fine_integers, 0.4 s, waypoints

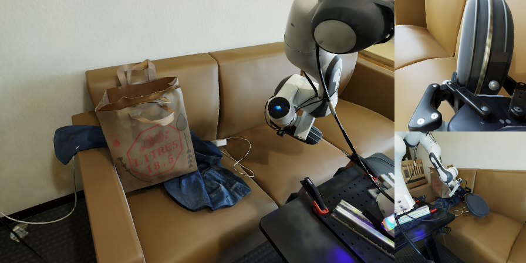R 492 -152 192, 28 -72 -64, -31 56 -77, 76. Camera 32 617 802, 64 -39 -67, -47 -88 6
49235,-15249,19174,-6188,26719,-12744,7560

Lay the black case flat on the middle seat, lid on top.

48983,-14548,12465,-6628,24438,-16490,3504
